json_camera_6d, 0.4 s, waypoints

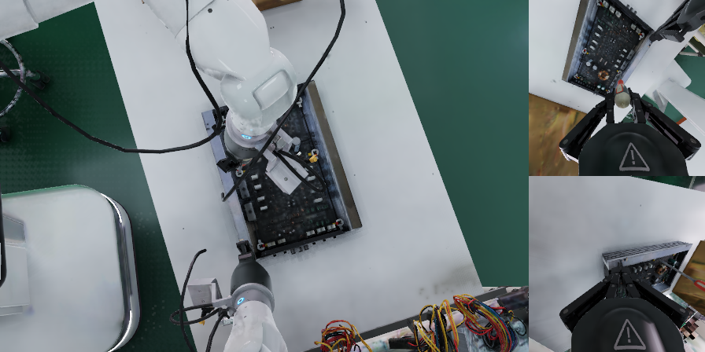R -32 148 1282, -5 -25 97, -26 -93 -26, 0. L -38 -39 1161, -8 16 98, -67 72 -17, 28. Camera 1354, 0 -17 -99
{"right": {"position": [-0.032, 0.148, 1.282], "rotation": [-0.965, 0.263, 0.018, -0.259, -0.931, -0.255], "gripper": 0.000}, "left": {"position": [-0.038, -0.039, 1.161], "rotation": [0.738, 0.673, -0.049, -0.670, 0.722, -0.172], "gripper": 0.028}}

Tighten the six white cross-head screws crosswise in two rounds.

{"right": {"position": [-0.034, 0.151, 1.285], "rotation": [-0.965, 0.262, 0.016, -0.258, -0.932, -0.254], "gripper": 0.000}, "left": {"position": [-0.038, -0.039, 1.167], "rotation": [0.737, 0.674, -0.050, -0.671, 0.721, -0.171], "gripper": 0.000}}
